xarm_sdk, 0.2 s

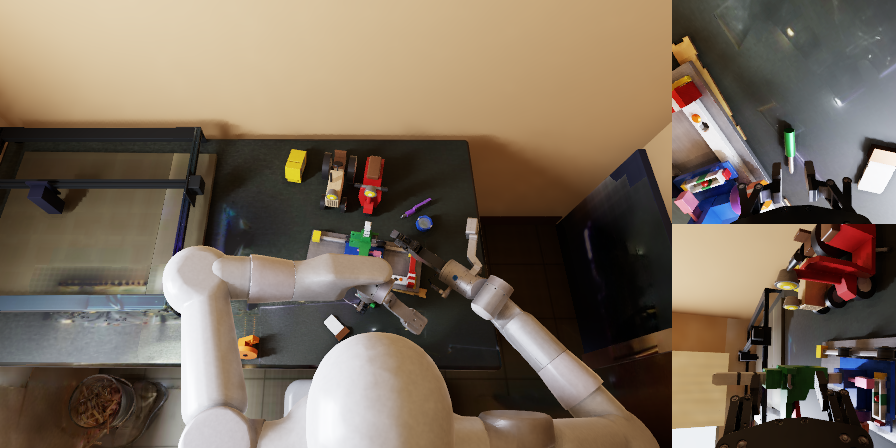R 464 -104 174, 65 74 -20, 6 -31 -95, 50. L 341 -32 64, 12 -6 -99, -83 55 -13, 22. Camera 36 52 1191, 42 0 -91, 0 -100 0
right.set_servo_cartesian([464.5, -104.4, 174.3, -101.9, -13.8, -38.4])
right.set_gripper_position(604)
left.set_servo_cartesian([341.0, -31.6, 64.0, -172.4, 1.0, -123.3])
left.set_gripper_position(265)

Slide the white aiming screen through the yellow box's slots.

right.set_servo_cartesian([464.4, -104.3, 174.4, -102.0, -13.8, -38.4])
right.set_gripper_position(601)
left.set_servo_cartesian([341.2, -31.1, 66.1, -172.4, 1.0, -123.1])
left.set_gripper_position(277)
